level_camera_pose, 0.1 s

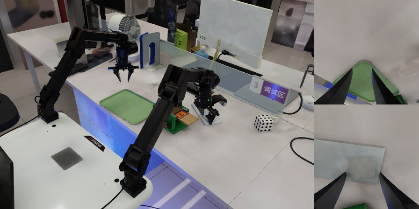R 237 735 989, 16 98 8, 37 1 -93, 72. L -187 692 1292, 0 100 -1, 99 0 10, 40. Camera 754, 0 55 83, 100 0 0
R559684497516598508537501407072 L453673573500600499599500510040

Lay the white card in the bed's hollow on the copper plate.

R559685497515599507538501407073 L453673573500600499599500510041
